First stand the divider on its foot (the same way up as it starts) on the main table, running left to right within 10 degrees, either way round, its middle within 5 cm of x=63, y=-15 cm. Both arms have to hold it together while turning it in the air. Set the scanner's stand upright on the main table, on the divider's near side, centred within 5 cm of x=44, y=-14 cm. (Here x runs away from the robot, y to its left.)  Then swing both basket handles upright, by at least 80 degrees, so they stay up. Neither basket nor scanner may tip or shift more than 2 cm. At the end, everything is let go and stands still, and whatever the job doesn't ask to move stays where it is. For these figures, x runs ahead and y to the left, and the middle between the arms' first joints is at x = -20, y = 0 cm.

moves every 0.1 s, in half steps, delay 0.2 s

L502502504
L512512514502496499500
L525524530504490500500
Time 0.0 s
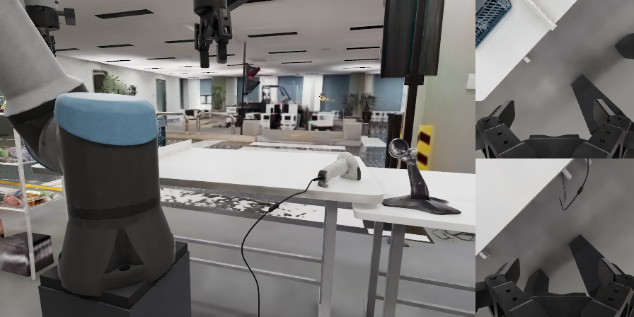C511 R488476419503600502551500414085 L370475459502600504549502413085

L537540544508484498500
L545554555508480498500
L551568563509478495500
L556578568512474496500
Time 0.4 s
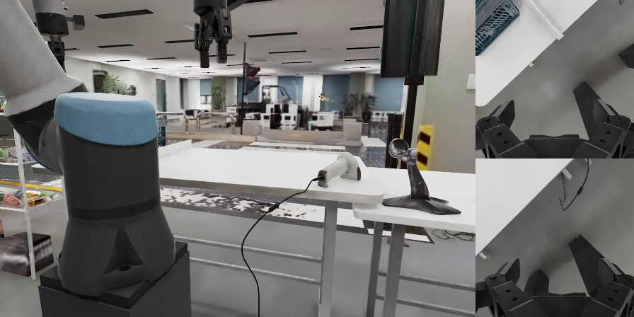C511 R488476419503600502551500414085 L376481467504600509556505417085

L559588569513472495500
L559594566514468493500
L557600565513468491500
L553602558512466489500
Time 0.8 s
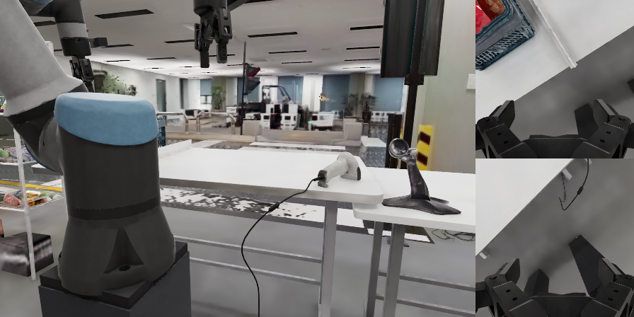C511 R488476419503600502551500414085 L387495480505598518570509429085

L548604552512466489500
L541602544512466489500
L535598536512468489500
L527590529511470487500
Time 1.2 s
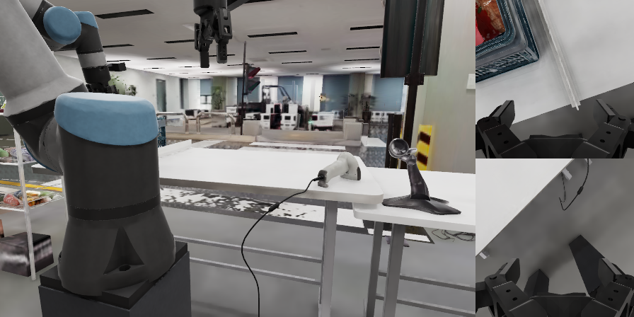C511 R488476419503600502551500414085 L396512491508596528584508447085

L520582521510472485500
L514572513510474488500
L509564509506478490500
L505552504505482493500
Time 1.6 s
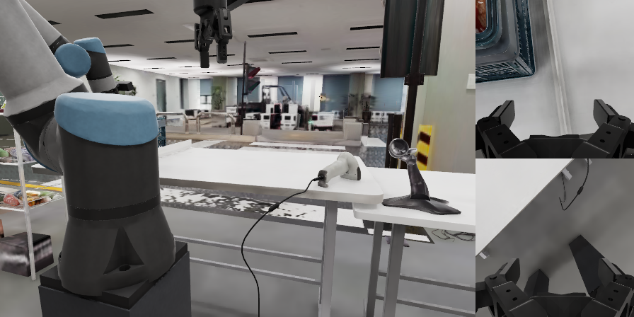C511 R488476419503600502551500414085 L402528496511592538594503466085

L501538502503488494500
L499524498503492496500
L496514497
L495510496
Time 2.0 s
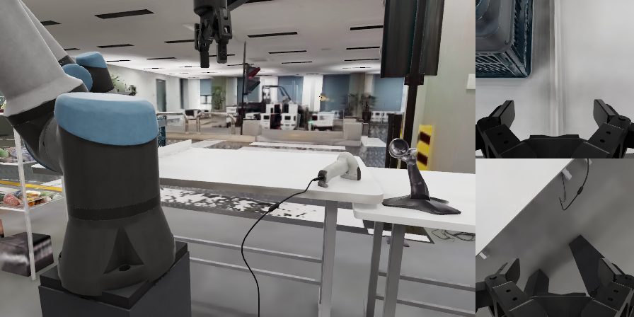C511 R488476419503600502551500414085 L403533497512590541596500473085

L495508496
L495506496
L495506496
L495506496
L496504497
hold
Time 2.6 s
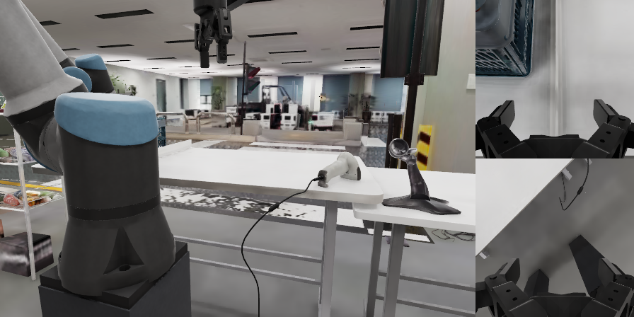C511 R488476419503600502551500414085 L402534497512590541596500473085

hold
hold
L502512499500500500475
L504524498500502500475
L505532497500502500478
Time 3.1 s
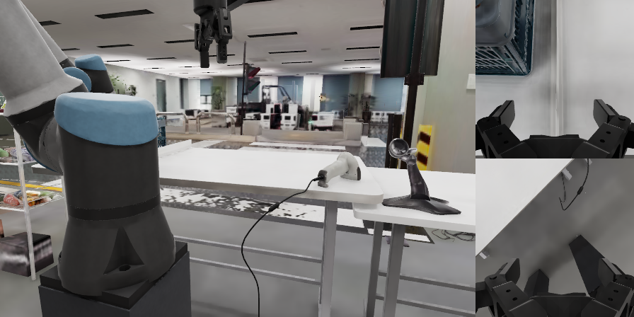C511 R488476419503600502551500414085 L402536497512590541596500473075

L505532497500502500492
L505526497
L504526498500500500480
L502528499500500500480
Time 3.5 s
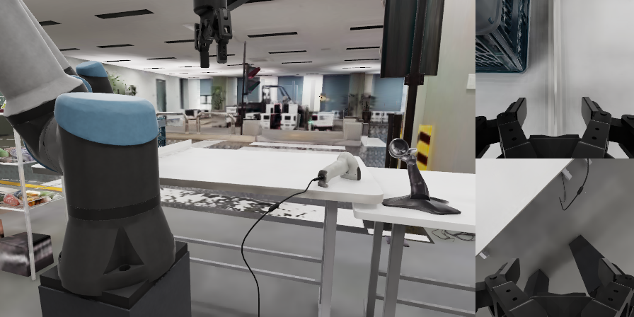C511 R488476419503600502551500414085 L403540496512590541596500472060

L500532500500500500482
L500528500
L500524500500500500492
L500520500500500500492
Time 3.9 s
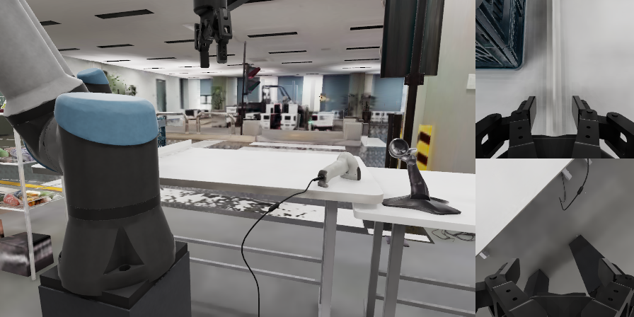C511 R488476419503600502551500414085 L403546496512590541596500472039

L500512500500500500491
hold
hold
hold
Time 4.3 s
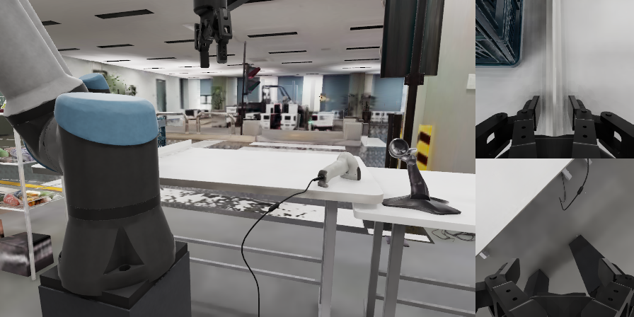C511 R488476419503600502551500414085 L403548496512590541596500472029

L500500500500500500470
L500500500500500500470
L500500500500500500473
L500500500500500500488
